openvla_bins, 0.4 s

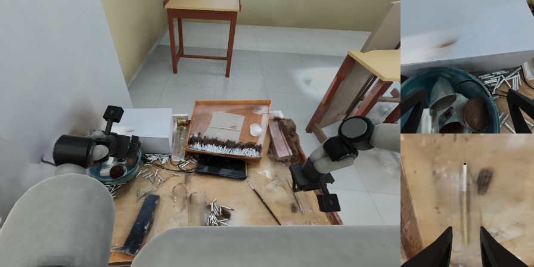R 311 171 617, -1 69 73, -100 6 -7, 29. L -242 31 643, 13 0 99, 98 15 -13, 88. Base. Camera 612, 1 -69 -73

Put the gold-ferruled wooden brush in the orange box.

130 133 131 127 129 126 87 128 128 128 128 128 128 255 128 128 128
